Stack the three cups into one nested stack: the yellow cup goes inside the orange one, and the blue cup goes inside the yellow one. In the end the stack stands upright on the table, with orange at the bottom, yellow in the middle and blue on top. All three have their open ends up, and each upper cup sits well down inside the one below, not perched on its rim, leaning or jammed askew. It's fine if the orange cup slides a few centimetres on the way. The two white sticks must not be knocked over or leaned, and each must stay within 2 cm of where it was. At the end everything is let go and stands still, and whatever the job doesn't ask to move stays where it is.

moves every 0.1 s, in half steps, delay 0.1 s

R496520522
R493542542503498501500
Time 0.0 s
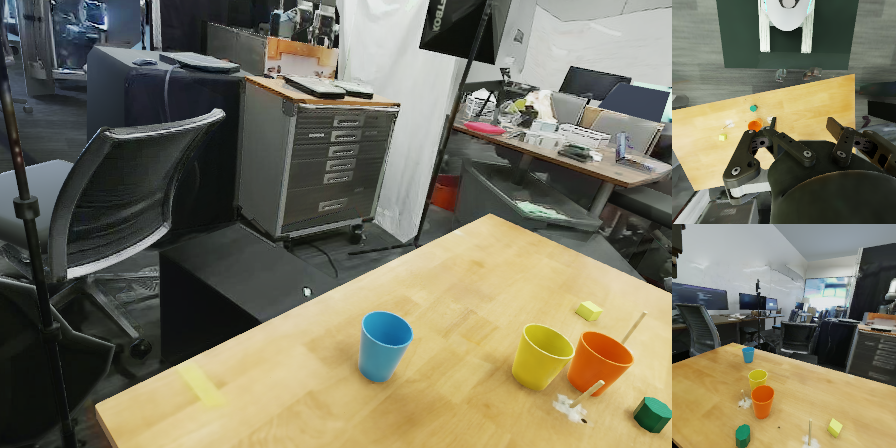C526 R613516317505599488418497442088e678419232

R491548552
R492560563503496501500
R495566573504494500500
R495568582504492500500
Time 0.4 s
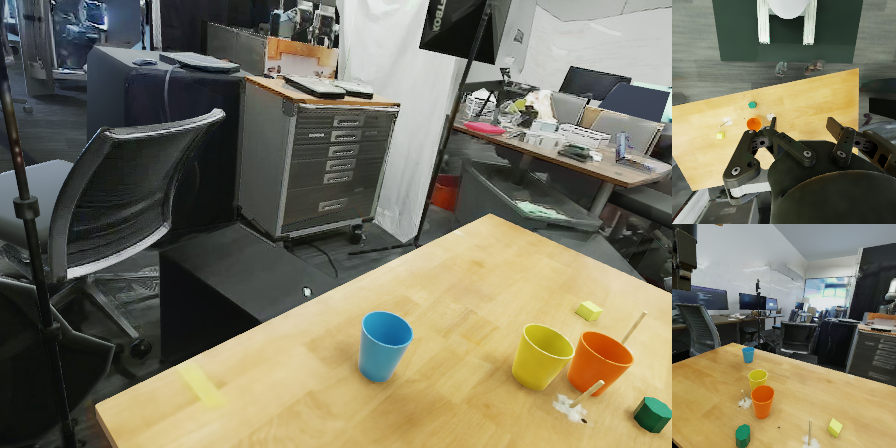C526 R610525325503599490419496442088e673418239

R499550564504494498500
R497548567504494498500
R493548573504494500500
R492554583504492500500
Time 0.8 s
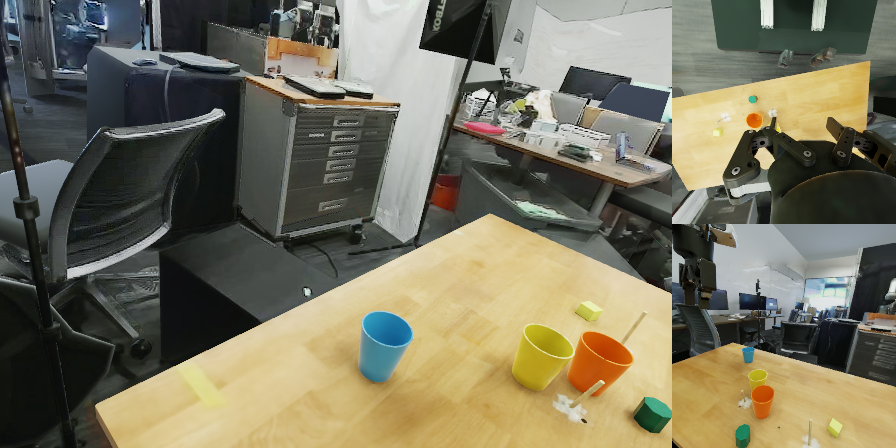C526 R609533332502600491419497441088e668417248

R496542570504494500500
R495546573504494498500
R494550578504494500500
R491558586506492499500
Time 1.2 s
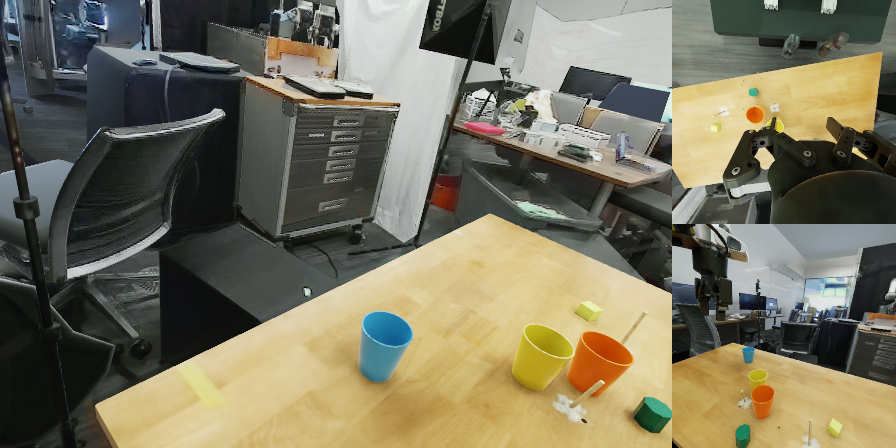C526 R608540340501600493420497440088e662417256

R496544570504494498500
R496550570504494498500
R494554575504492500500
R492562583506492499500
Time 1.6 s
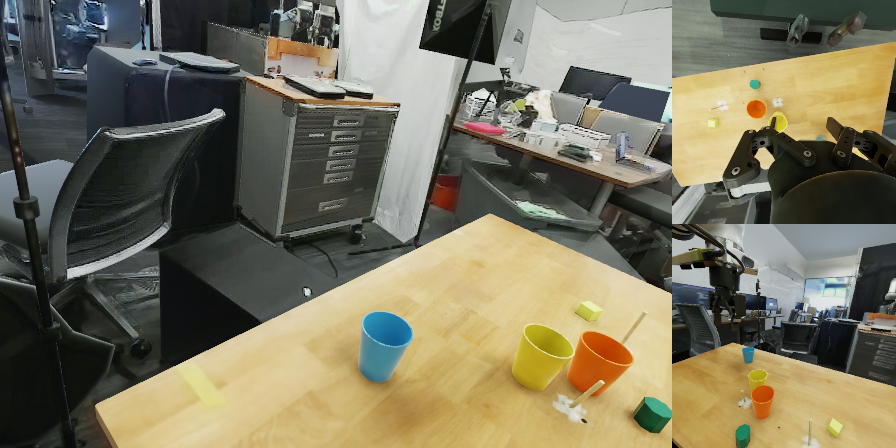C526 R607547347501600494421497439088e657418264

R494548566504494498500
R494554566504494498500
R493560572504492500500
R492568579505492502500
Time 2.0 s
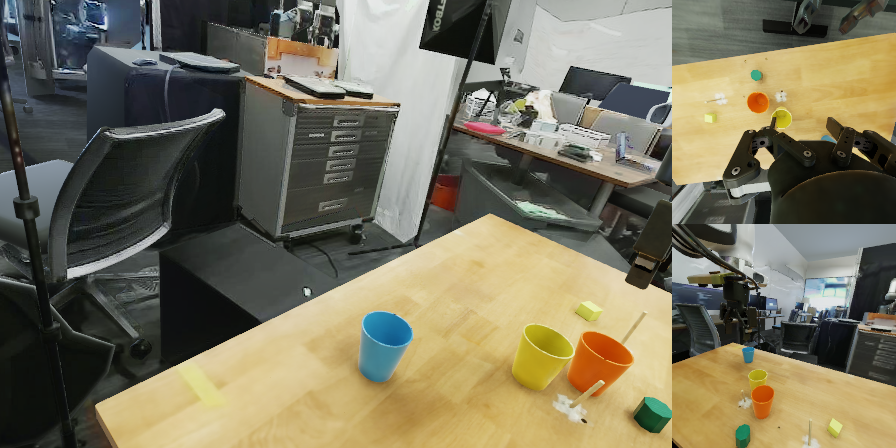C526 R605557355501600496422498437088e651422275

R495554564504494500500
R494560562503494501500
R492566563503494501500
R491570564505494502500
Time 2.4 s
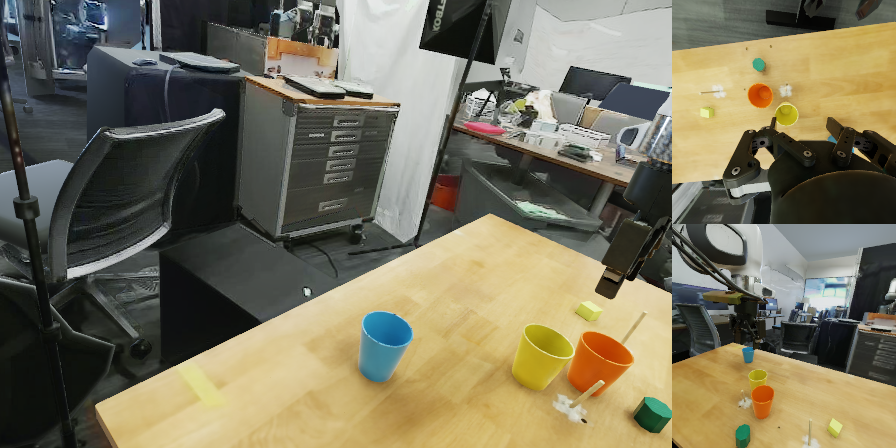C526 R605564361501600497424499436088e647425282

R492558554504494503500
R493556547
R493550538
R493544533
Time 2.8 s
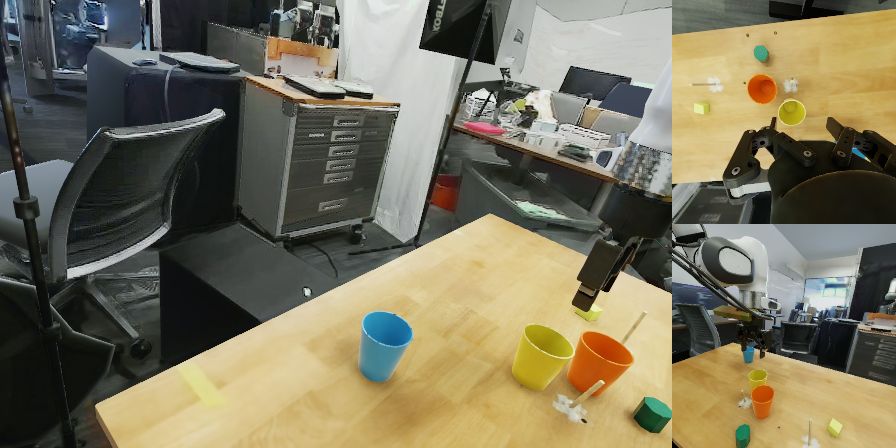C526 R604573366502600498425500434088e643430289

R493538529
R493532526
R492526524
R493522522502498504500
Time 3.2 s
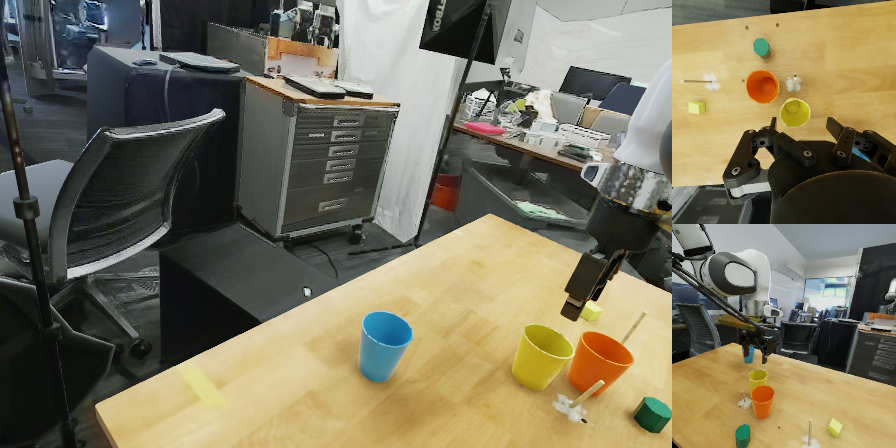C526 R604579368502600499425501434088e641433293

R493520522
R492520520
R494520519
R494514519
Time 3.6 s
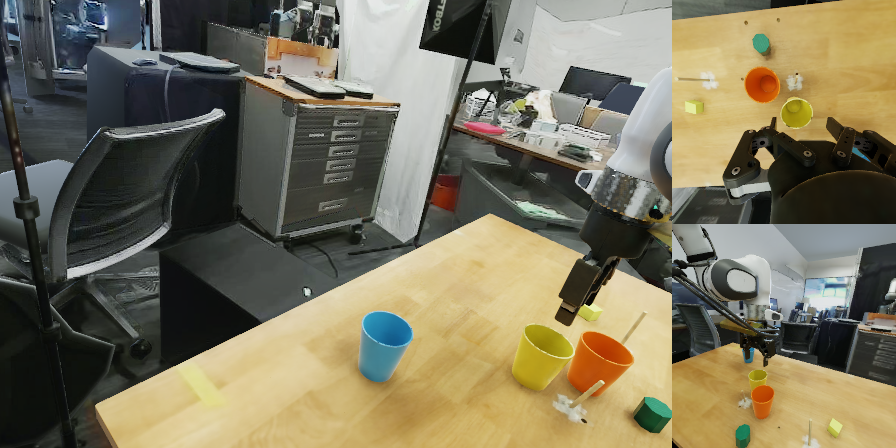C526 R604581369502600499425501434088e640435295

R495510516
R495504516
R494502514
R494500514
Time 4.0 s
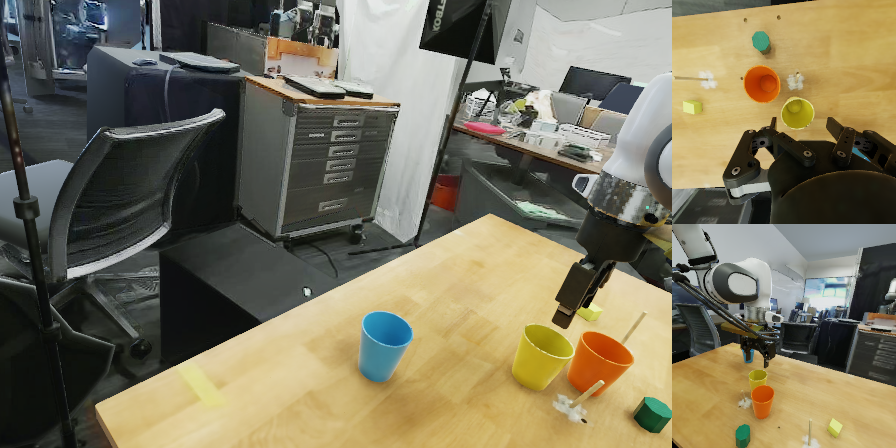C526 R604582369502600499425501434088e640436296

R496502514
R497502511
R497502506
R496502502
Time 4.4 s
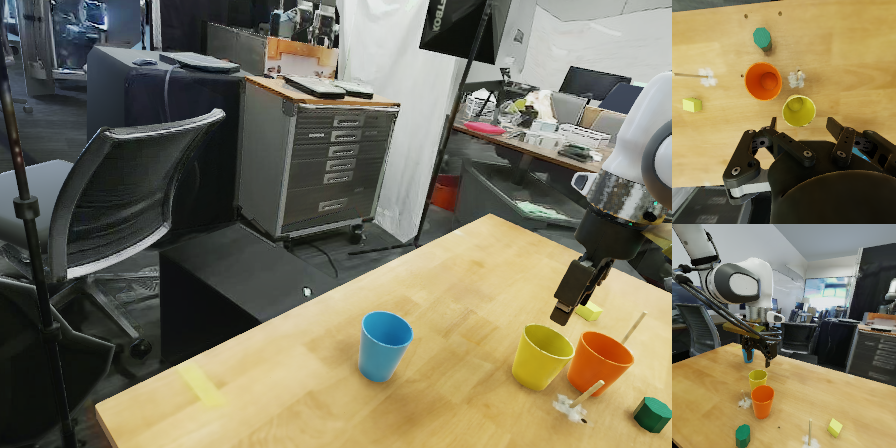C526 R604583371501600499425500433088e640436296

hold
hold
hold
hold
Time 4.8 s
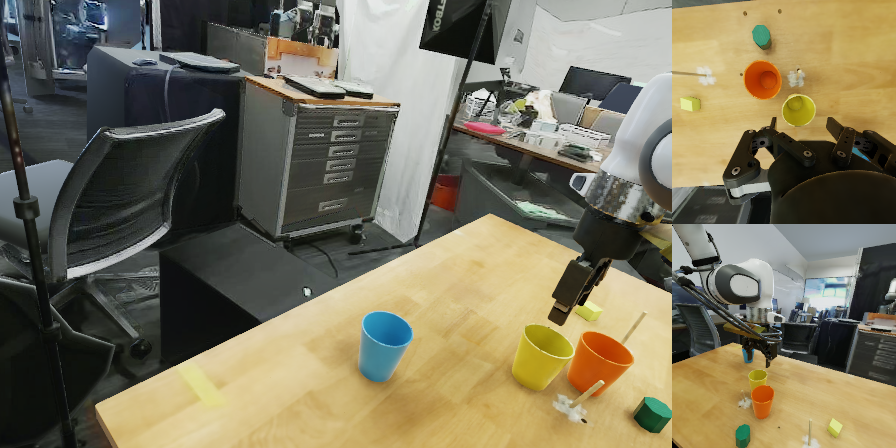C526 R603583371500600499426500433088e640437297

hold
R495520498
R490540498
R490558498
R493564499
R495556503
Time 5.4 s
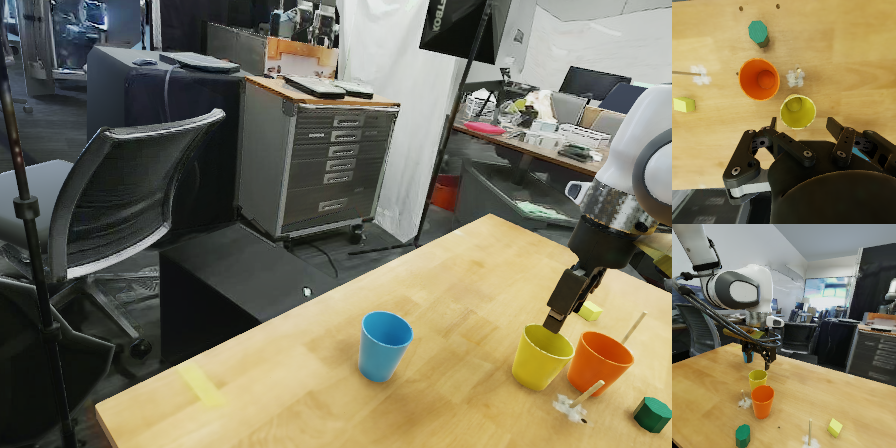C526 R602590370500600499426500433088e638440300

R496546505
R496534505
R496528505
R497522504
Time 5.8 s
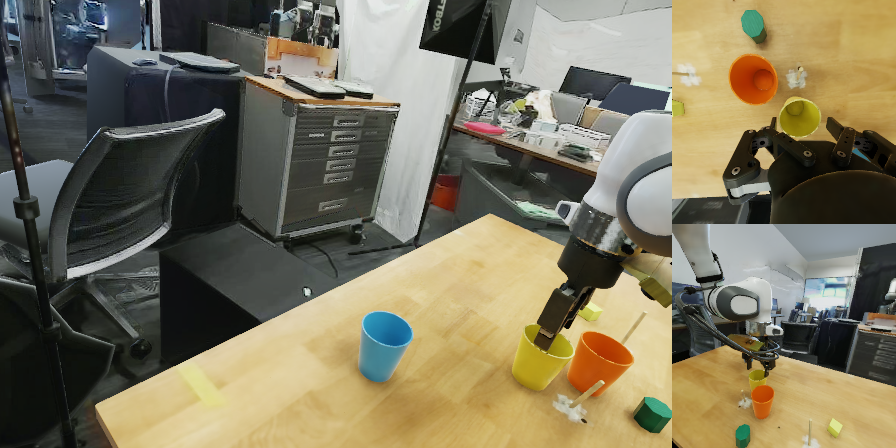C526 R602595370500600499426500433088e636443303

R496516502
R498516501
R498516501
R498518501
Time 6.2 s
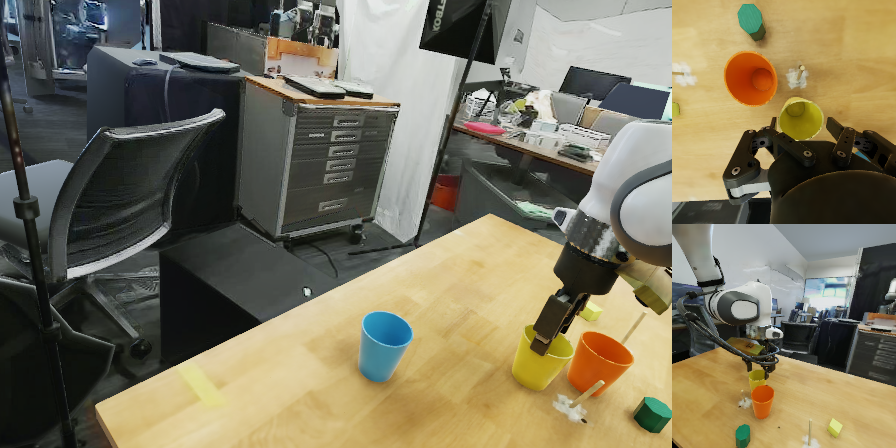C526 R602597370500600499426500433088e635445304

R498516501
R499512503
R499506503
hold
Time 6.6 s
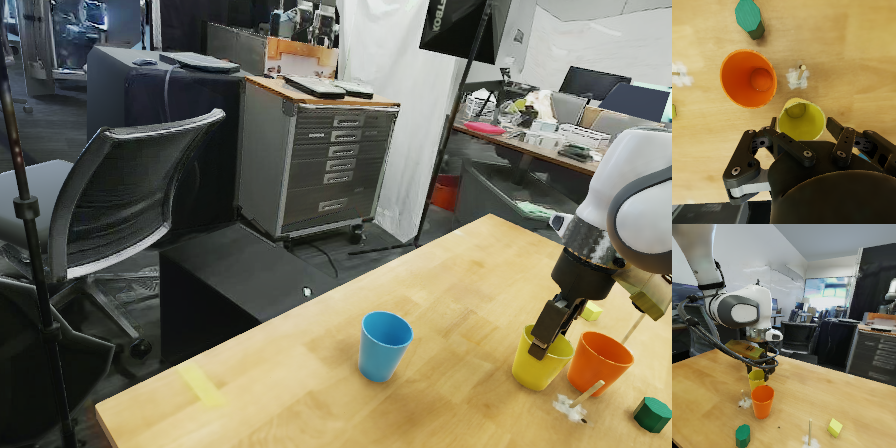C526 R602599370501600499426500433088e635446305

hold
hold
hold
R499502498500500500460
R500502500500500500460
